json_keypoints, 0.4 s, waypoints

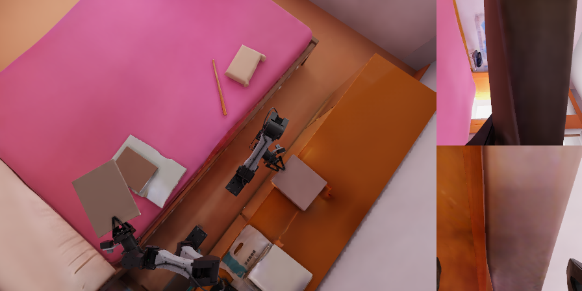R -141 -406 334, -99 13 -9, -10 -5 99, 97. L 326 274 653, 94 -32 4, -4 2 100, 21. Camera 56 -87 1728, 12 -15 -98, -79 -62 0
{"right": {"points": [-23.0, -422.1, 345.0, -135.7, -403.7, 275.6, -147.2, -409.2, 392.3]}, "left": {"points": [212.3, 312.5, 648.1, 325.0, 274.0, 673.5, 326.4, 273.1, 632.8]}}

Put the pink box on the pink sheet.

{"right": {"points": [-39.9, -429.1, 346.3, -152.4, -417.6, 274.8, -164.9, -416.5, 392.3]}, "left": {"points": [212.4, 312.5, 648.1, 325.4, 273.8, 663.1, 326.2, 273.3, 643.1]}}
